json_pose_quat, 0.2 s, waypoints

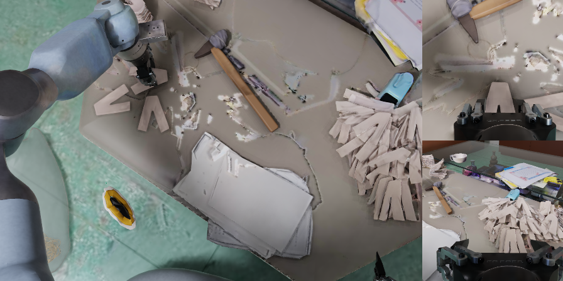R 298 -340 240, 78 20 -59, 27 -96 2, 103. L 609 280 27, 8 -16 -98, -91 -41 -1, 48. Camera 120 0 1303, 27 7 -96, 26 -97 0
{"right": {"position": [0.298, -0.340, 0.240], "rotation": [0.051, -0.882, -0.126, -0.452], "gripper": 0.103}, "left": {"position": [0.609, 0.280, 0.027], "rotation": [0.045, 0.835, -0.543, 0.076], "gripper": 0.048}}

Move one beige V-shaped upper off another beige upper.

{"left": {"position": [0.606, 0.283, 0.022], "rotation": [0.049, 0.837, -0.540, 0.074], "gripper": 0.036}}
